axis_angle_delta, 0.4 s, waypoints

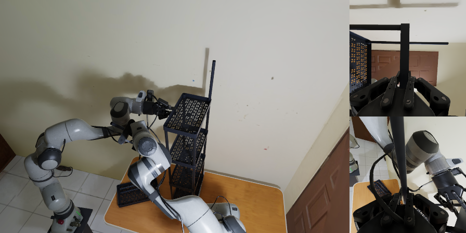R 182 -42 709, 71 36 -61, 71 -38 60, 16. L 337 -200 771, -3 -100 0, 0 0 100, 28. Camera -585 -351 1545, 74 12 -66, 15 -99 -1

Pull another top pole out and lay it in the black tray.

right position: -0.8 3.4 -14.8; rotation: -0.98 0.13 0.15 13.7; gripper: 0.0
left gripper: 0.0
